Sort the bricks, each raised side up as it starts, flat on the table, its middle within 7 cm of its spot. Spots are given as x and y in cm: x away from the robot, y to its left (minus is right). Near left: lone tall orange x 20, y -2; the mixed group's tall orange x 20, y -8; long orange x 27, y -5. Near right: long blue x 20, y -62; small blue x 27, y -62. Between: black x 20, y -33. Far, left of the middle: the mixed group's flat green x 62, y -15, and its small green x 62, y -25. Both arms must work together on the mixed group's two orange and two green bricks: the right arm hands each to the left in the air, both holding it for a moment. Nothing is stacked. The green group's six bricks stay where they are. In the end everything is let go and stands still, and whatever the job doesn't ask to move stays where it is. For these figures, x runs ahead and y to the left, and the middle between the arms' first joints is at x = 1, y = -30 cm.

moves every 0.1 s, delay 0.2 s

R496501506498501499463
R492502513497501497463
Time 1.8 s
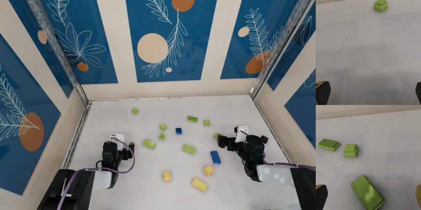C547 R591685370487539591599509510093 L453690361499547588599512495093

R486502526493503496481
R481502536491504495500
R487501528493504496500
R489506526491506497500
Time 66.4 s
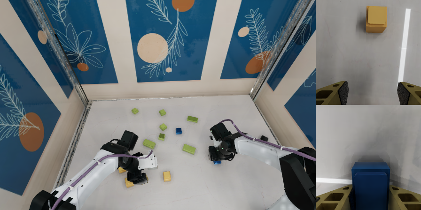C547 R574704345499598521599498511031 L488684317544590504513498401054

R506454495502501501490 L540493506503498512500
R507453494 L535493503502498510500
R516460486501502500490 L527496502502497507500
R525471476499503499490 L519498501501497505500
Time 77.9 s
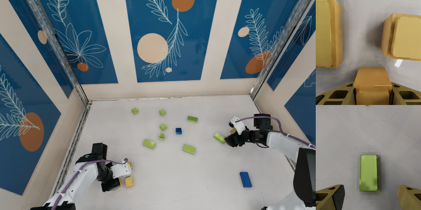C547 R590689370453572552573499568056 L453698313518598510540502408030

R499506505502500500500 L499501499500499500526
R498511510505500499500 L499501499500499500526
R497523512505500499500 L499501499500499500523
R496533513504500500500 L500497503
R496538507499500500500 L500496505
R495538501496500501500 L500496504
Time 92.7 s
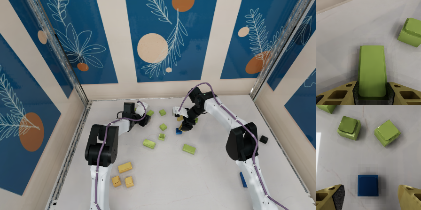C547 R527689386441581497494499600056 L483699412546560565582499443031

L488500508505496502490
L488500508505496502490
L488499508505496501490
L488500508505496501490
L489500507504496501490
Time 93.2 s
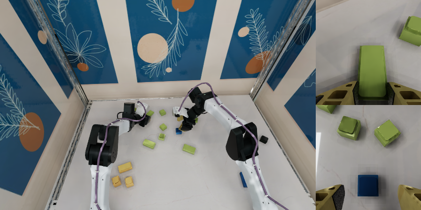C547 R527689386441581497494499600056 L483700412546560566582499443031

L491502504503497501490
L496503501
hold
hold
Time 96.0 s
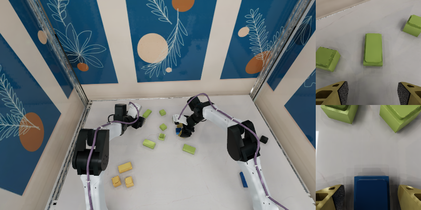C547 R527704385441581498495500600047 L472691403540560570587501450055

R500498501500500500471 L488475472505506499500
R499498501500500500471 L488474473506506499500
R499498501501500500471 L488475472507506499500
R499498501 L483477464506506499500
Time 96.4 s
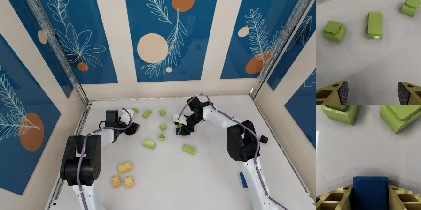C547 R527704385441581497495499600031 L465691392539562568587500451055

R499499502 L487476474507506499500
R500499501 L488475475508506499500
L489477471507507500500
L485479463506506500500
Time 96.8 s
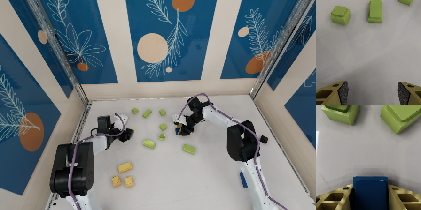C547 R527704385441581497495499600031 L459690382539562568587499451055

L489479472506506500500
R501492501 L490482471505507499500
R501484501 L490486466504507499500
R500478501 L486489458502507498500
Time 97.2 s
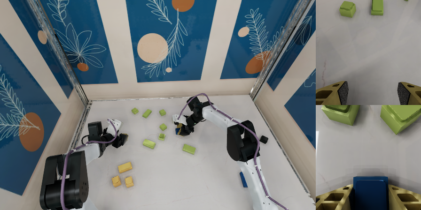C547 R527704385441581497495499600031 L452687373538559571587502451055

R504471498 L487488458502507498500
R507469493498502499490 L490488461502507498500
R514473487496505498490 L500492470500508498500
R520479484496509498490 L507494479500508498500
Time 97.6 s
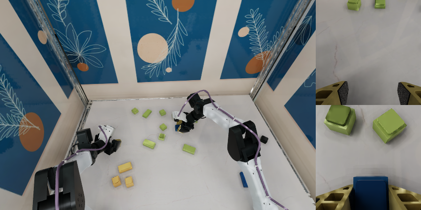C547 R526697387440580501495495600031 L444685363537558573588504452055

R528489479495513498490 L511494487500508497500
R532498479495515498490 L511494489499507497500
R537504485498519498490 L510494490499506497500
R539505490500521498490 L509494490499505497500
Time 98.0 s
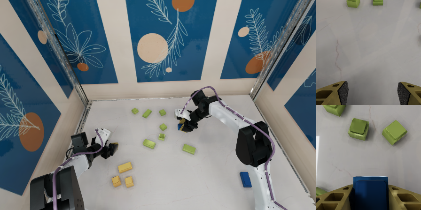C547 R530687379440580502501499600031 L443685359538557572587505450055

R541505489501522499490 L507493493500504498500
R541504490502523499490 L505495495500503498500
R530505496502518499490 L502499497
R531507496502518499490
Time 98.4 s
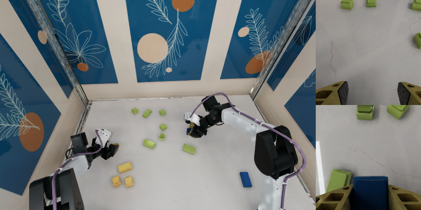C547 R540686372442581509517501599031 L444684358542557571585503447055

R533509493502520499490
R535512489500519498490
R538508490501521498490
R538506491502522499490
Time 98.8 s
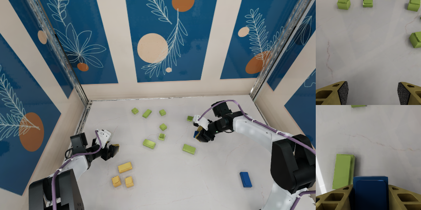C547 R550685366445581520536501593031 L445684356544557570584502446055

R536509489501520499490
R538509488501521498490
R540509488501522498490
R537511488500520498490
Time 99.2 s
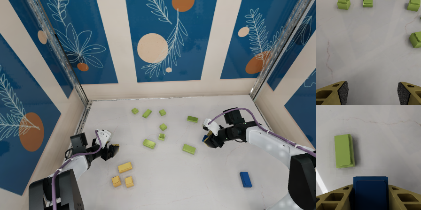C547 R560684360449580530551501586031 L445684356544557570584502446055

R539510487500521498490
R540510486500521498490
R538511485500520498490
R540511484500521498490
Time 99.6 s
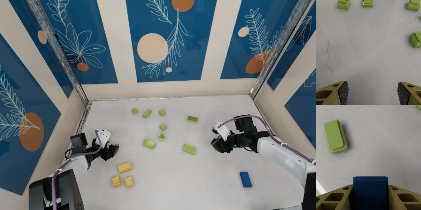C547 R571684354456580540567500574031 L445684356544557570584502446055

R541512484500522498490
R538514485499520498490
R538517484499520498490
R539520482498521498490
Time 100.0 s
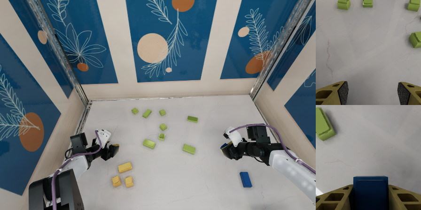C547 R582684348464580549581500559031 L445684356544557570584502446055

R538522482498520498490
R532526486498517498490
R526530491499513498490
R521532493499511498490
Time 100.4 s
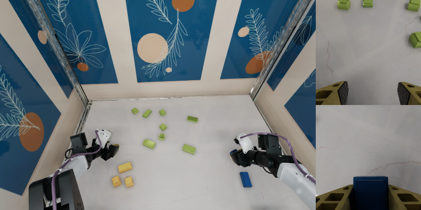C547 R591687342473580554589500545031 L445683356544557570584502446055

R516523497500508497490
R512519502501505497490
R510518504502504497490
R509521502500503497490
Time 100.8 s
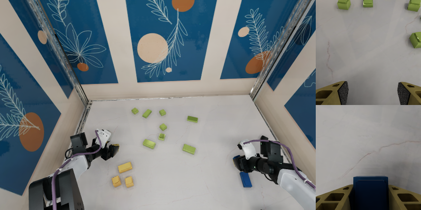C547 R596694338478581555593501536031 L445684357544557570584502446055

R509522500499503498490
R509521501498503498490
R509521500499503498490
R507522499498503498490
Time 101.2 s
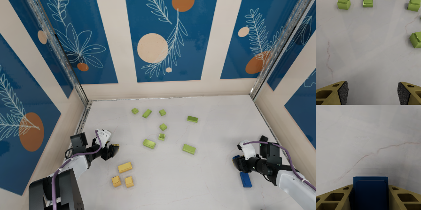C547 R596696339478580556593500536031 L445684357544557570584502446055

R507519498498503498490
R507518499498503498490
R507519499499503498490
R507519497498503498490
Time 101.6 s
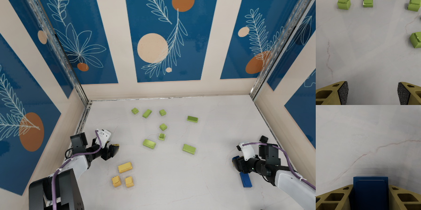C547 R597698340479580557594500535031 L445684357544557570584502446055

R507518497497503498490
R507514498498503498490
R507514498498503498490
R507513497498503498490
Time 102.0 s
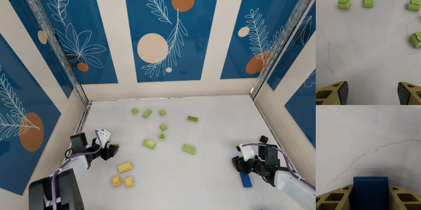C547 R597699340479579557594500535031 L445683357544557570584502446055

R507514497497503498490
R506512496497502498490
R505507498
R503502500
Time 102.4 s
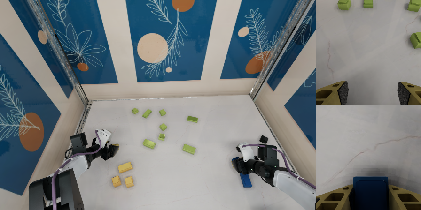C547 R597701340480580557594500535031 L445683357544557570584502446055

hold
hold
hold
hold
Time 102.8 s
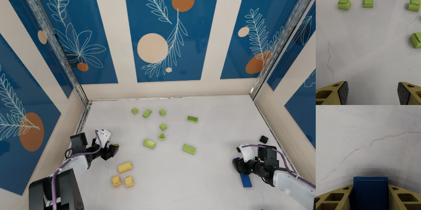C547 R599703339482581556594499533031 L445683357544557570584502446055

R499500499500500500526
R499500499500500500526
R499500499500500500523
hold
hold
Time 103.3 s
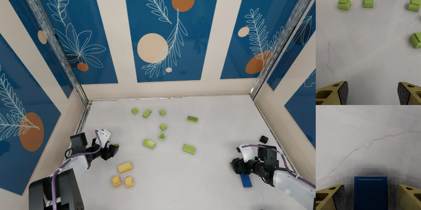C547 R599703339482581556594499533056 L445683357544557570584502446055

hold
R499493500
R500486500
R502469502500501500500
R504454503499502500500
R515452512497508499500
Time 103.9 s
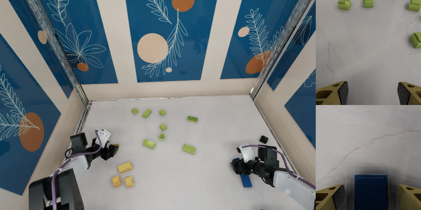C547 R599702339482581556595499533056 L445683357544557570584502446055

R525462514492514499500
R523482506489514500500
R526494506486517501500
R530498509486520501500
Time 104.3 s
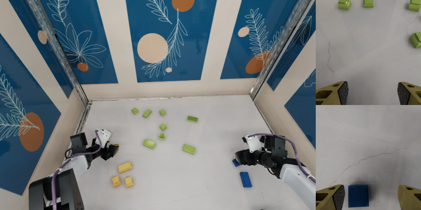C547 R603687345487580559596496526056 L445683357544557570584502446055

R526496509489517501500
R530494513491519500500
R532495514490521501500
R527497512491517501500
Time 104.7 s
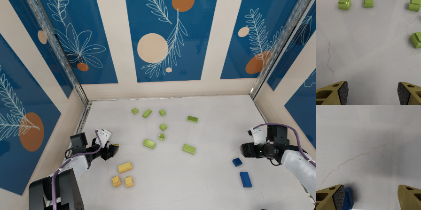C547 R611687349496586552599498511056 L445683357544557570584502446055

R530497514490519501500
R532498514489521502500
R526498512491517502500
R529499511490519502500
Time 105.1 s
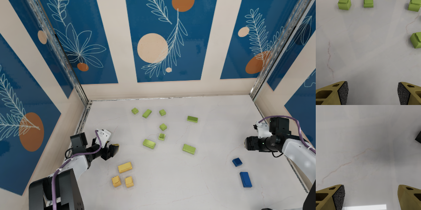C547 R619686354504589545600499494056 L445683357544557570584502446055

R530499510489521503500
R526499509490518502500
R529500510490519503500
R527502507488520504500
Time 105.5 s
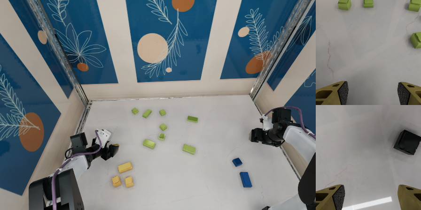C547 R628686361510592538597499477056 L445683357544557570584502446055

R525502507489518504500
R523503504490517504500
R518504499490515504500
R518504500490514504500
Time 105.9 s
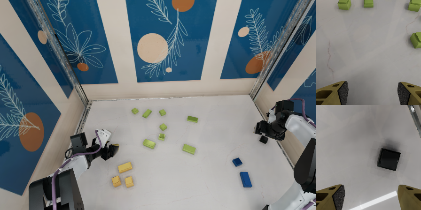C547 R636686367513594532593500463056 L445683357544557570584502446055

R516505499491512503500
R512504496492510503500
R509504495492508503500
R508505495493508503500
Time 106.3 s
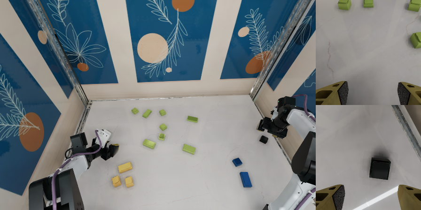C547 R642687370514595526587501451056 L445683357544557570584502446055

R508506496493507502500
R508508495493507502500
R508507496493507502500
R507506496494506502500
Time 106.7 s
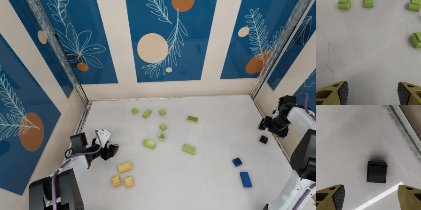C547 R644688371514596524585501447056 L445683357544557570584502446055

R506504494494505502500
R504503493494504501500
R503502493495503501500
R502503493495502501500
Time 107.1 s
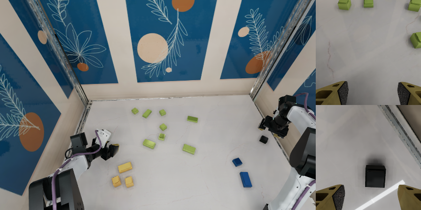C547 R645689372514597522583501444056 L445683357544557570584502446055

R502503493495502501500
R502503493495502501500
R502502494496502501500
R501502495497501501500
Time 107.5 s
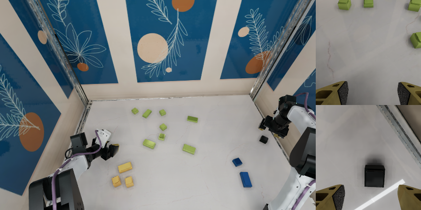C547 R646689372513597520582501443056 L445683357544557570584502446055

R500501496
R500500499
hold
hold
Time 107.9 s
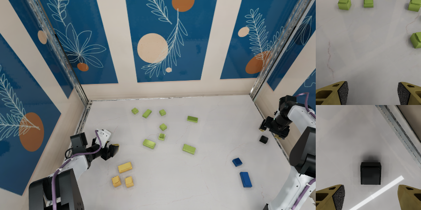C547 R646690370513598517581499442056 L445683357544557570584502446055

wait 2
R501507505502501499500
R503514510505501498500
R502527508504501498500
R500539505503501498500
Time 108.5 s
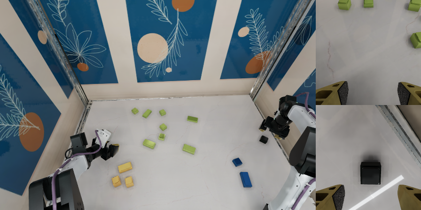C547 R646690370513598517581499442056 L445683357544557570584502446055

R497541499500501500500
R495537496498500500500
R496522499
R497512502
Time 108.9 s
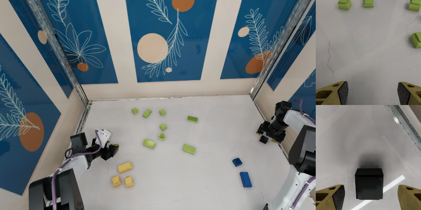C547 R646700369513598515580499441056 L445683357544557570584502446055

R499506503
R498505503
R498506502
R497506501
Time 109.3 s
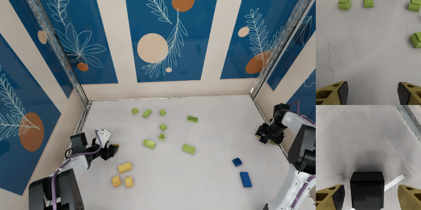C547 R646702369513598514580498440056 L445683357544557570584502446055

R498505501501500500460
R498503501501500500460
R499500502501500500464
R499500501501500500471
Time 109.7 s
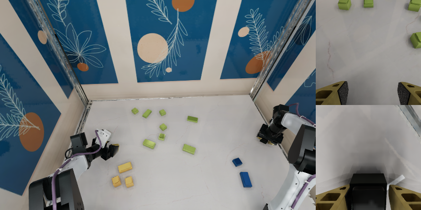C547 R646704368513598515580498440034 L445683357544557570584502446055

R498500500500500500471
R498500500500500500471
R498490500
R498479500
R495466498
R491453498
R481449493502498500490
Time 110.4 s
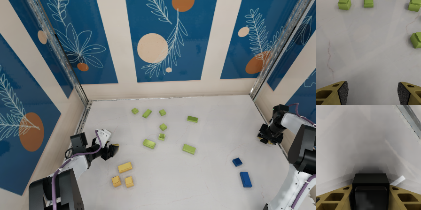C547 R646704369514598515580498440031 L445683357544557570584502446055

R473448488503498500490
R464456482502498500490
R459470475500498500490
R457481471
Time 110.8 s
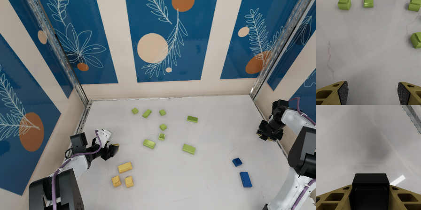C547 R640694369514597518581499442031 L445683357544557570584502446055

R472486477
R475485479499500500490
R473485479
R465486475500500499490
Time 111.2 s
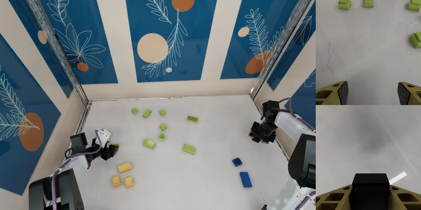C547 R627691363512598517583499445031 L445683357544557570584502446055

R472484483
R473485484502500499490
R473487481
R467488476501500499490
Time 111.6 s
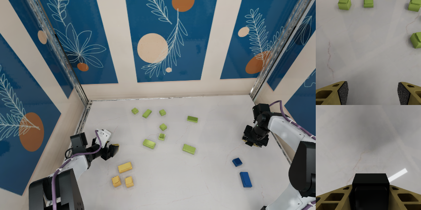C547 R617690358511598516585499447031 L445683357544557570584502446055

R474486484
R475486485
R474488483502501499490
R468489478
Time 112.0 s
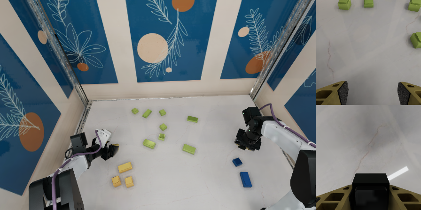C547 R605690352511598517586499449031 L445683357544557570584502446055

R475488483
R476488483501502499490
R475490480500502499490
R469491475500501499490
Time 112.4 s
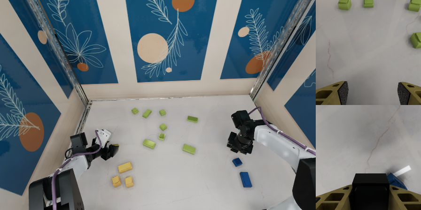C547 R594689348510598519587500452031 L445683357544557570584502446055

R477490478
R479489478499502499490
R477490478499502498490
R471491474
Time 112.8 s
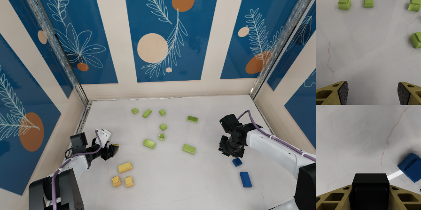C547 R583689344509598520589501454031 L445683357544557570584502446055

R479491478
R482491478499503498490
R480491478499503498490
R473491475499501498490
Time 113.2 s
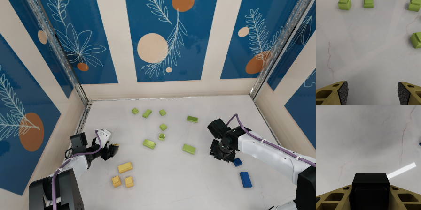C547 R572689339508598520590501456031 L445683357544557570584502446055

R480491480
R482490482499502498490
R478490483499502497490
R470490481499501497490
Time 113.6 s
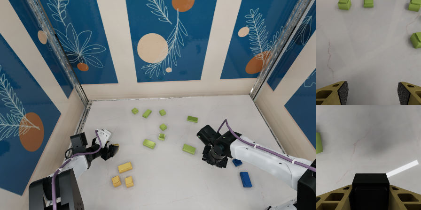C547 R562689333507598520591502458031 L445683357544557570584502446055

R477491486499501497490
R480492487499503497490
R478492485499503497490
R471492483500501497490
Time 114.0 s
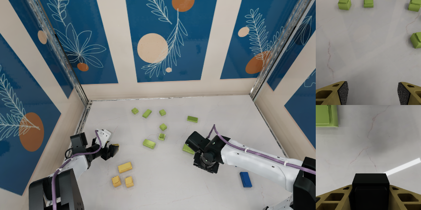C547 R551689327506598520592502460031 L445683357544557570584502446055

R478492486500501497490
R480496487500502496490
R479499487500502496490
R473502485500501496490
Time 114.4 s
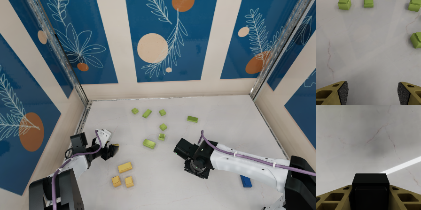C547 R541689322506598520592503462031 L445683357544557570584502446055

R481499488499501496490
R488504493500502497490
R493508497500502497490
R493512497500501497490
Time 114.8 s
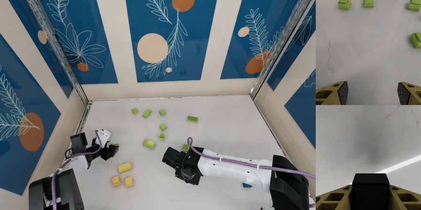C547 R532692317506598520593501463031 L445683357544557570584502446055

R494514499
R496512501
R500510503
R504508502
